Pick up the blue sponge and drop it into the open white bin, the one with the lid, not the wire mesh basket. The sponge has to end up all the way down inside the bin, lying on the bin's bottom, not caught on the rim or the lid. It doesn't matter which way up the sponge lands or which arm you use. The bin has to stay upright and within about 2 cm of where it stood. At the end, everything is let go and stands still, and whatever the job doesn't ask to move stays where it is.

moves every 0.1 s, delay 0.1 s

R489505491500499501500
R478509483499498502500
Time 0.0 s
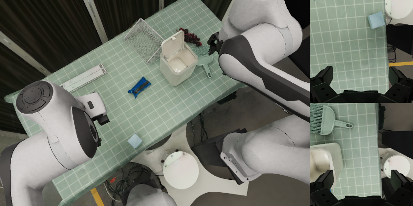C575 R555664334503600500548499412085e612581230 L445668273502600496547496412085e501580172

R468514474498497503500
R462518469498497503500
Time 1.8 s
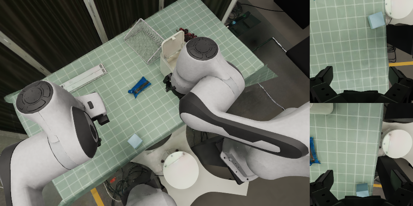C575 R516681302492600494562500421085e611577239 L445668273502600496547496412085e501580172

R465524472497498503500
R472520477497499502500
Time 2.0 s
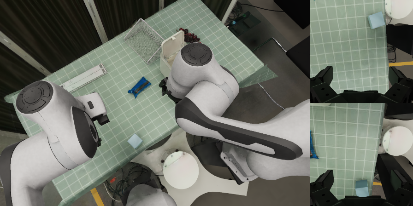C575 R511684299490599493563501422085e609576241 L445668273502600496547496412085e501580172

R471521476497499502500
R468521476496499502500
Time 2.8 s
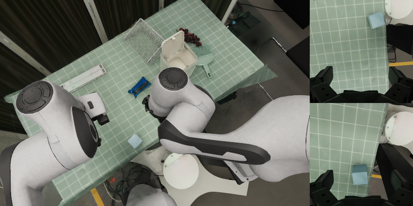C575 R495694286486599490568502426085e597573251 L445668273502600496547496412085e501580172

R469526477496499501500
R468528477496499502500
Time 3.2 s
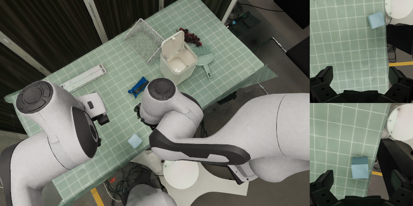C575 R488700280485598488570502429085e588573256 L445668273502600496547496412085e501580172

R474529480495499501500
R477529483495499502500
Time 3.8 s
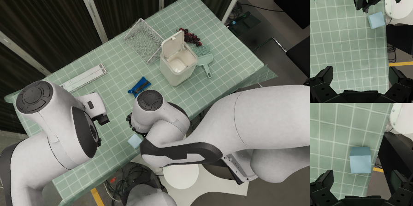C575 R480710274484597484572500430085e576575264 L445668273502600496547496412085e501580172

R491516494
R493515494
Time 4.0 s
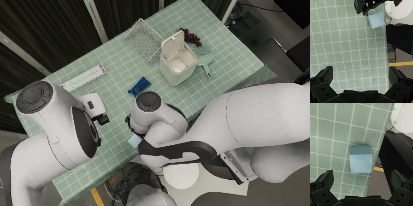C575 R479712273483597483572500431085e574575265 L445668273502600496547496412085e501580172

R494515494
R494515494
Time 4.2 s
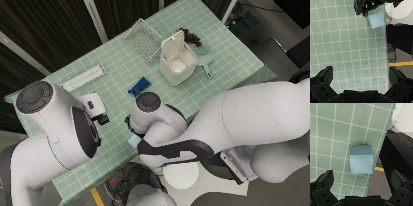C575 R479714273483597483572500431085e572576266 L445668273502600496547496412085e501580172

R494515494
R494515495
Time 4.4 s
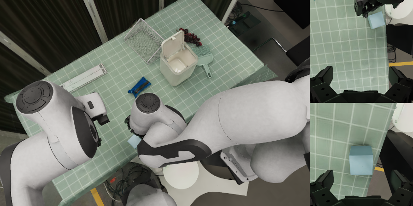C575 R478715273483597483572500431085e571576266 L445668273502600496547496412085e501580172

R494512495
R495509496
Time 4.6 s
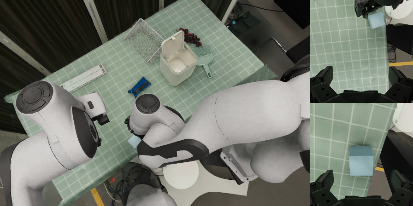C575 R478716272483597483572500431085e570577267 L445668273502600496547496412085e501580172

R496506497
R496505497
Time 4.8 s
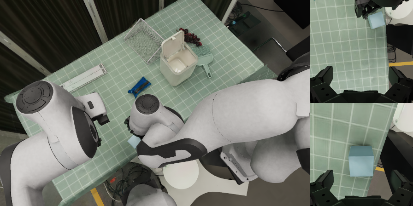C575 R478717272483597482572500431085e569577268 L445668273502600496547496412085e501580172

R497504497
R497504497
R497504497
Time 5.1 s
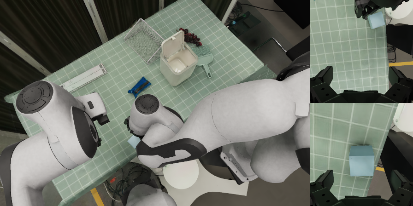C575 R477717272483597482572500431085e569577268 L445668273502600496547496412085e501580172

R498504498
R499502499
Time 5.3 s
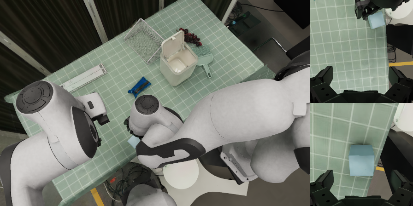C575 R477718272483597482573500431085e568577268 L445668273502600496547496412085e501580172

hold
hold
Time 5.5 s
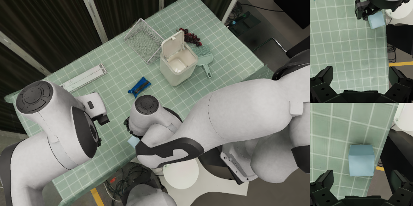C575 R477718271483597481573500431085e567578269 L445668273502600496547496412085e501580172

hold
hold
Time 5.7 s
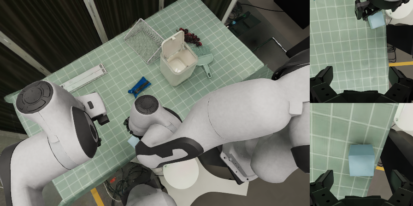C575 R477718271482597481573500431085e567578269 L445668273502600496547496412085e501580172

R499514498
R497527496
R497529495
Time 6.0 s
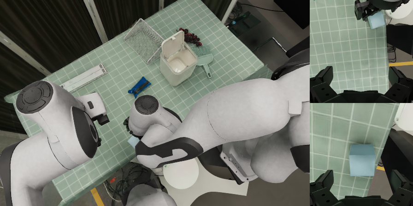C575 R476720271482597482572501431085e566579270 L445668273502600496547496412085e501580172

R497534494
R495532494
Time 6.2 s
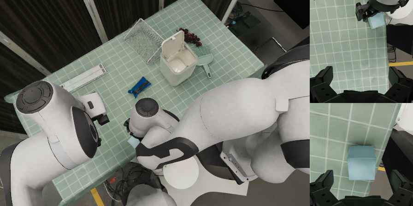C575 R476724270482597482572500431085e562580271 L445668273502600496547496412085e501580172

R493528496500498500500
R493524497
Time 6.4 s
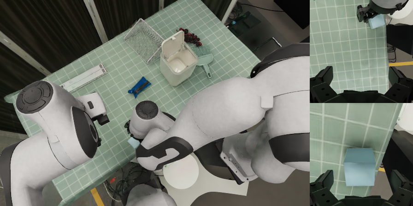C575 R476728269482597481572500431085e559582273 L445668273502600496547496412085e501580172

R494519499
R495515500
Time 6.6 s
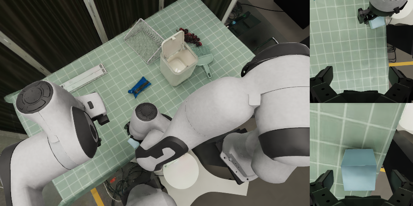C575 R475731268482597481572500431085e556584274 L445668273502600496547496412085e501580172

R496513500
R496512501
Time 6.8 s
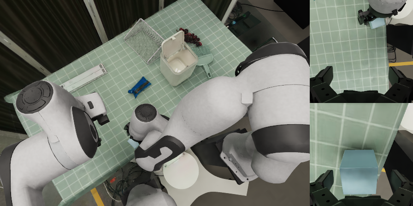C575 R475733268482596481572500431085e554585276 L445668273502600496547496412085e501580172

R497512501
R497512501
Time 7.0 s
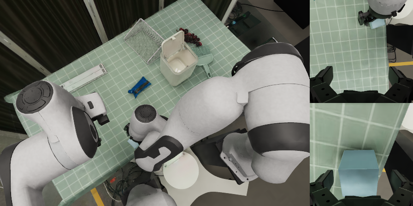C575 R475734268482596481572500431085e553586276 L445668273502600496547496412085e501580172

R497511502
R497509502501499499460
